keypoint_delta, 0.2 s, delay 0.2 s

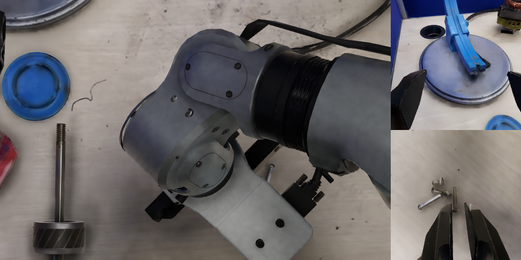R 8 670 -24, 26 93 -26, -72 1 -69, 10. L -221 602 124, 26 31 91, 96 -2 -26, 82. Camera 694, -4 100 5, 100 4 0

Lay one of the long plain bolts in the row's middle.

R501501501499499497506499503 L500500500500500500500500500
